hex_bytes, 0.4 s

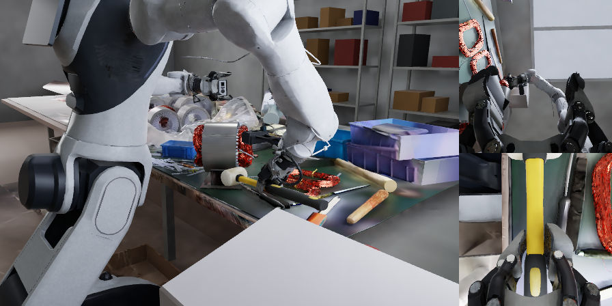R 89 334 972, -40 77 50, 78 0 62, 22. L -1 107 1472, 86 0 -50, 0 -100 0, 79. Camera 396, 0 24 97, 100 0 0

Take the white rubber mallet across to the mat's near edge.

75B7FD8BB800800800FFF80080080080080080055B
